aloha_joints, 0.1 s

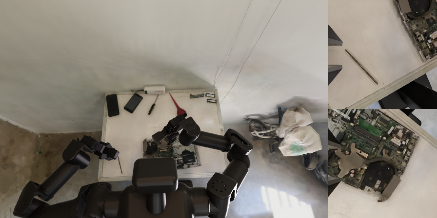R joints -51 -40 69 -127 15 46 89, 321 -48 109, -16 26 -95, 84 55 0, 45. L joints 31 71 11 -138 -9 14 -82, 246 276 90, -12 -26 -96, -90 43 0, 30. Camera 47 -40 1247, 38 0 -92, -4 -100 -1
[0.539, 1.243, 0.197, -2.403, -0.164, 0.238, -1.427, 0.29, -0.889, -0.702, 1.199, -2.225, 0.269, 0.810, 1.556, 0.42]

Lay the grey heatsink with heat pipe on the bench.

[0.503, 1.322, 0.106, -2.422, -0.214, 0.157, -1.402, 0.28, -0.966, -0.608, 1.297, -2.157, 0.321, 0.705, 1.596, 0.41]
